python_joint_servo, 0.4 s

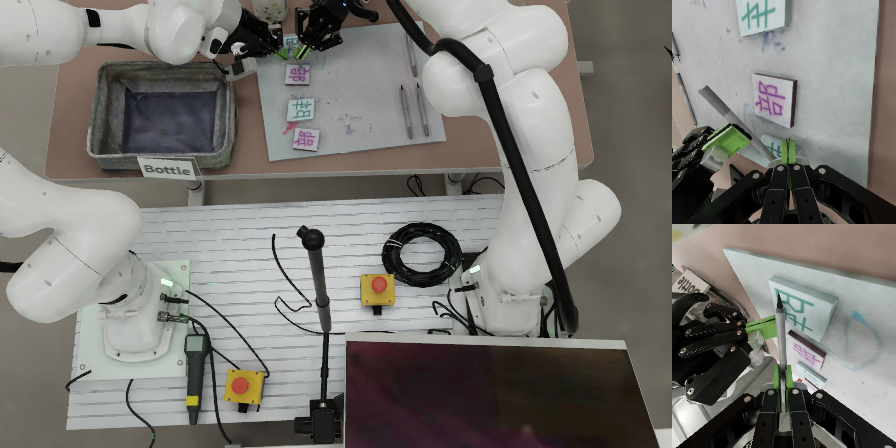R joints 34 38 -13 -88 60 92 -2, 485 29 57, -55 62 -56, -14 -73 -67, 8. L joints -132 -48 106 -129 26 156 143, 512 68 25, 3 -60 -80, -4 80 -60, 0. Camera -265 -25 1155, 30 -1 -95, -4 -100 0
right.servo_j([0.601, 0.655, -0.228, -1.533, 1.039, 1.603, -0.040])
right.gripper.move(0.008)
left.servo_j([-2.300, -0.833, 1.852, -2.250, 0.455, 2.731, 2.503])
left.gripper.move(0.000)

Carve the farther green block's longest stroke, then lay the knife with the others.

right.servo_j([0.583, 0.636, -0.237, -1.567, 1.018, 1.594, -0.062])
right.gripper.move(0.000)
left.servo_j([-2.303, -0.831, 1.858, -2.248, 0.457, 2.732, 2.503])
